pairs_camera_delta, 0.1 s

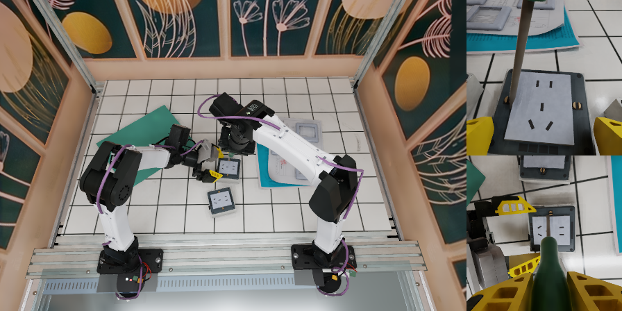R 1 -22 866, -14 25 96, 98 18 10, 24. L -48 37 987, 90 24 37, -3 87 -50, 74. Camera 933, 0 -49 -87

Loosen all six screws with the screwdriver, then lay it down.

R: position x=+3 y=-3 z=-6 rotation rx=+0.5 ry=-0.2 rz=+0.8 grip=-24 | L: position x=-2 y=+7 z=+16 rotation rx=-2.0 ry=-2.7 rz=+0.3 grip=+1
